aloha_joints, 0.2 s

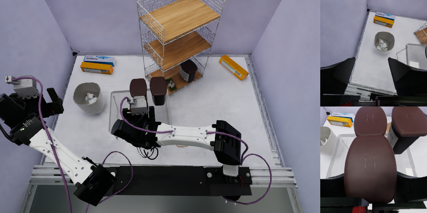R joints 77 108 87 -32 62 50, 231 90 190, 93 8 -37, 9 -100 -1, 73. L joints 54 51 64 -47 41 21, 222 434 314, 89 15 -42, 17 -99 0, 89. Camera -156 -10 940, 49 2 -87, 0 -100 -2
[0.947, 0.893, 1.122, -0.812, 0.710, 0.366, 0.97, 1.340, 1.881, 1.519, -0.555, 1.080, 0.864, 0.80]

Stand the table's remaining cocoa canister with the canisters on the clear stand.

[0.947, 0.893, 1.122, -0.812, 0.710, 0.366, 0.98, 1.344, 1.887, 1.512, -0.543, 1.074, 0.862, 0.94]
